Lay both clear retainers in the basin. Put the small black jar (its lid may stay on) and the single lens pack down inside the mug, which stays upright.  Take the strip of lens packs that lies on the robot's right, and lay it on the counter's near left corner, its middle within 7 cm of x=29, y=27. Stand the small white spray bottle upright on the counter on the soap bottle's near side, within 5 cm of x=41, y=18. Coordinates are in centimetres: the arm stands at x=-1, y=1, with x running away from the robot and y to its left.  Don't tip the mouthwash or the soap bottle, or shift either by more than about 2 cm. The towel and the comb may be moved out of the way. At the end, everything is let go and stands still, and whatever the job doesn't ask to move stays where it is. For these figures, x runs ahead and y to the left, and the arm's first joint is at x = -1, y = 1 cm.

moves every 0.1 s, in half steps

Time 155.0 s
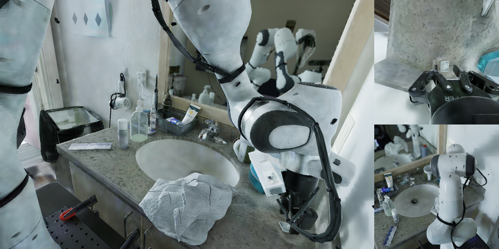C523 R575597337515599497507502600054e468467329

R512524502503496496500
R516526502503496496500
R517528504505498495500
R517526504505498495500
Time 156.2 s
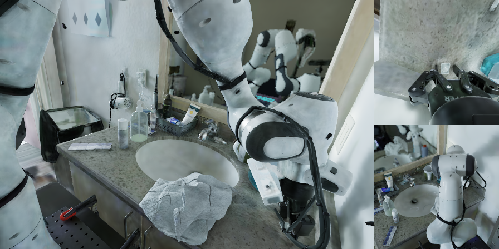C523 R576601337517599499506500600054e471469329

R506500501
R504500501
hold
hold
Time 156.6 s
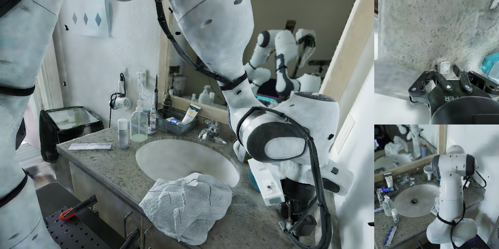C523 R577601337518598499506500600054e471469329

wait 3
R498498500
R498496500
R498496500500500500489
R498496500500500500489
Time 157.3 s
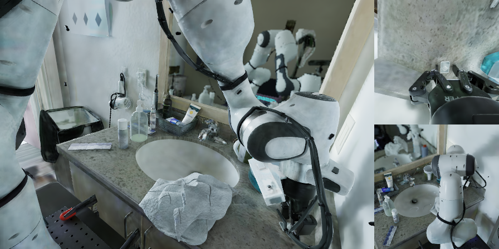C523 R577601337518598499506500600046e471469329

R496498501500500502460
R494500499500500502460
R494500499500500502460
R492502499500500502468
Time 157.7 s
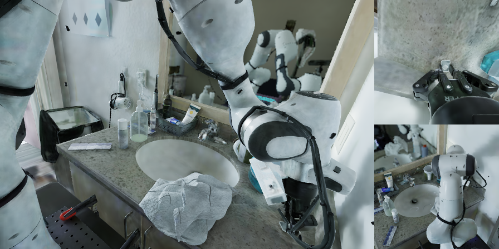C523 R578600337518598499506500600028e471469329

R490502501500498502472
R490502501500500502472
R490502501500500502472
R490502501
R490502501
R490502501
R490502501
R492502501
R492502501
R492502501
R492502501
R492502501
R492502501
R492502501
R492502501
R486456502
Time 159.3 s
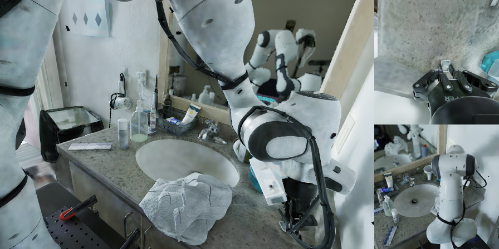C523 R578600337518598499505500600028e470468329

R480408505
R464370515498496502490
R448342523498494502490
R429360531496494502490
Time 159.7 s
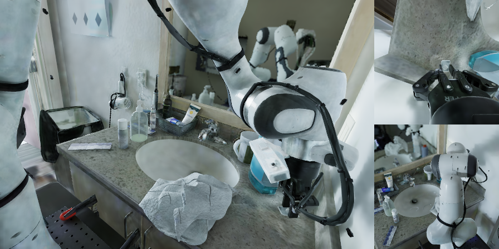C523 R573587341515599500502500600028e463463326

R418390535497494504490
R414420535495494505490
R434448522496496502490
R441456526494496501490
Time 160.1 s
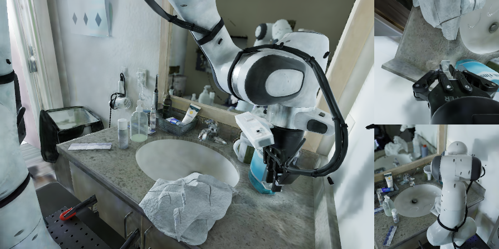C523 R562576348511599499496501600028e452457320

R439456528494494501490
R434450539494492503490
R448454533496494501490
R453456542496494501490
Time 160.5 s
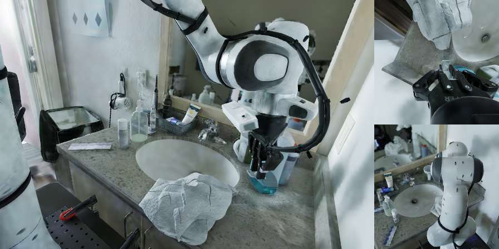C523 R553572354507600498491503600028e447455317

R456460550494494501490
R454464562494494501490
R466468551494496499490
R475472556494496499490
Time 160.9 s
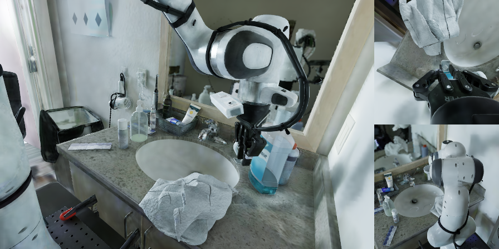C523 R546570362505600497486504599028e444454317

R482476561494496499490
R483476573494496501490
R492478562494498499490
R499480569494498499490
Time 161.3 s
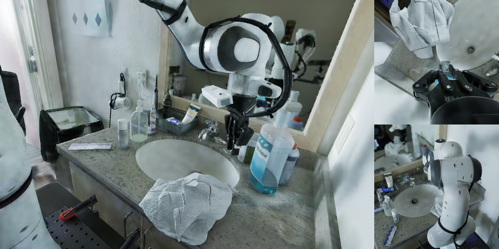C523 R540568373503600496481505598028e444454319

R504484576494498501490
R505486588494496501490
R509488573
R522490580494500501490
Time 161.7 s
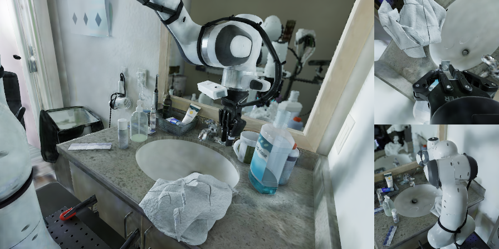C523 R537567382501600494476506597028e445455322

R537488582
R546486595496502501490
R544488579
R556490576
